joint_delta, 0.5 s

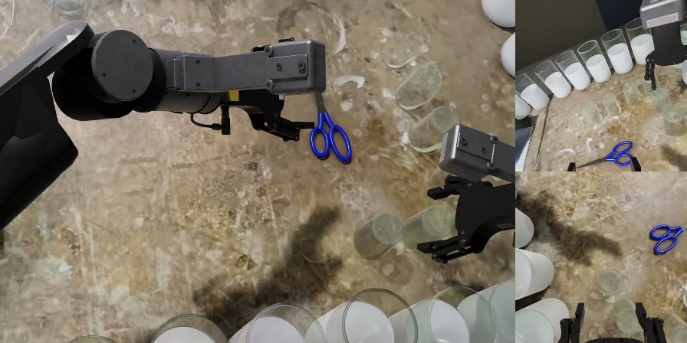R joints -54 77 43 -100 22 20 68, 323 -405 139, 18 37 -91, 89 -45 -1, 64. L joints -53 2 62 -68 -8 16 -42, 475 -249 202, 15 -85 -50, -92 6 -38, 70. Camera 142 2 864, 33 -25 -91, -17 -96 21

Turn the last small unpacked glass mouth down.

R469491546502500493515501 L500500500500500500500501
